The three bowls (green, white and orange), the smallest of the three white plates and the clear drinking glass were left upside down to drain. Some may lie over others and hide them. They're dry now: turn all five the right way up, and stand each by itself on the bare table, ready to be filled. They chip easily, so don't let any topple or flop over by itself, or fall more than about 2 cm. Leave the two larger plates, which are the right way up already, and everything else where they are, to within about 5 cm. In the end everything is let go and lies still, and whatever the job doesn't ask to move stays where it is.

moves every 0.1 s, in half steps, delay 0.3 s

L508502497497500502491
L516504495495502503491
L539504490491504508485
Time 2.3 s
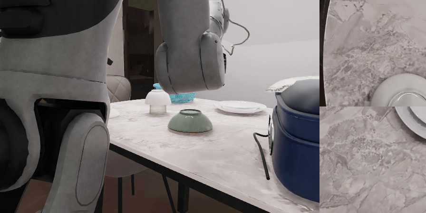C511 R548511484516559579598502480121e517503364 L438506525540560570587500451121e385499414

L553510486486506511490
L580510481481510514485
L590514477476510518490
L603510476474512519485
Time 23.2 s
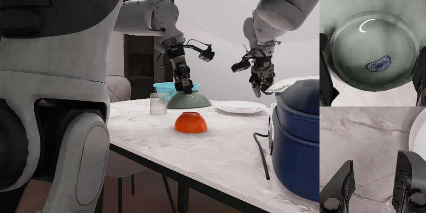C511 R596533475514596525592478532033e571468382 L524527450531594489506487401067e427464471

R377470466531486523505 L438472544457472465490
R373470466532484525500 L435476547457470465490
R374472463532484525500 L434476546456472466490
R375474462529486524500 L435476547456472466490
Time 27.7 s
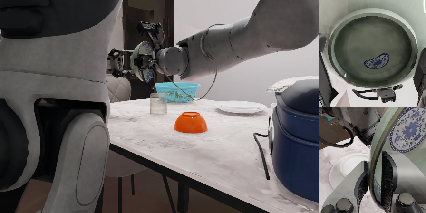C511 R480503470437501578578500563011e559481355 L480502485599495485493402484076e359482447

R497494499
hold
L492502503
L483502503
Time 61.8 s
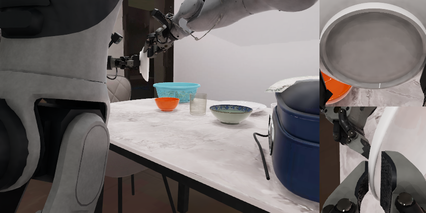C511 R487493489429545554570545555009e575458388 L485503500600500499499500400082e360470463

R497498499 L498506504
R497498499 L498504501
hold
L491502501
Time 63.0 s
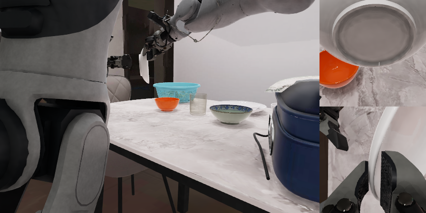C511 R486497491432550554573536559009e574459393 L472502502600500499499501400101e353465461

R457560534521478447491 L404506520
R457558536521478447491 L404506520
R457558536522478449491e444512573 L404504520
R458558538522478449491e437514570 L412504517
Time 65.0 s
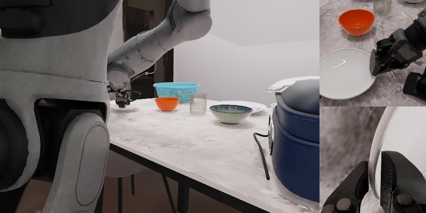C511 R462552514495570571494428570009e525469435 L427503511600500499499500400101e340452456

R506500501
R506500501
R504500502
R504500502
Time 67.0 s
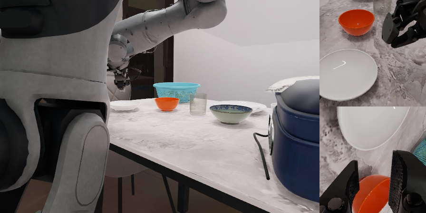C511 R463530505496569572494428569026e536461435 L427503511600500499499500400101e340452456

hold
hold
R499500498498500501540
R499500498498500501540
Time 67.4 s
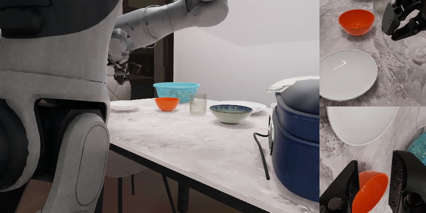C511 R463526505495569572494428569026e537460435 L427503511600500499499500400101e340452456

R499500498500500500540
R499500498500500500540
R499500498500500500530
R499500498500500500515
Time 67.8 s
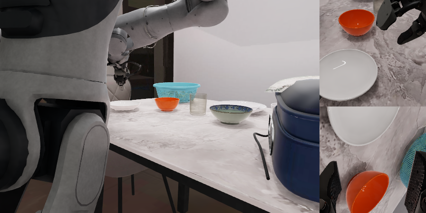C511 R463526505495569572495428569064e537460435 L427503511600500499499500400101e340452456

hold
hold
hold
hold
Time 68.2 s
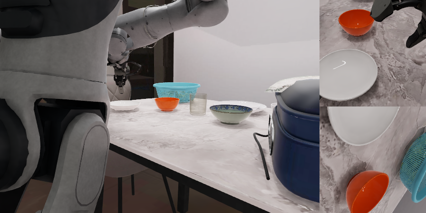C511 R463526505495569572495428569099e537460435 L427503511600500499499500400101e340452456

hold
hold
hold
hold
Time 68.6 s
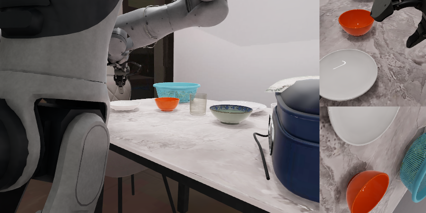C511 R463526505495569572495428569099e537460435 L427503511600500499499500400101e340452456

hold
hold
hold
hold
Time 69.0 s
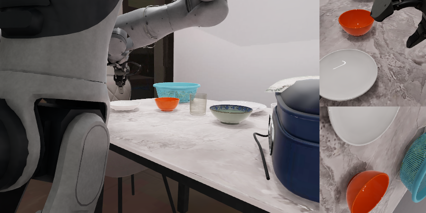C511 R463526505495569572495428569099e537460435 L427503511600500499499500400101e340452456

hold
hold
hold
hold
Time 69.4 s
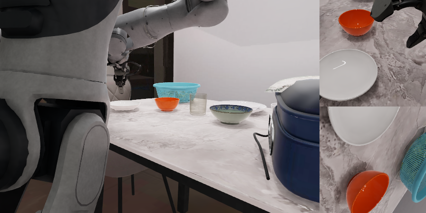C511 R463526505495569572495428569099e537460435 L427503511600500499499500400101e340452456

done
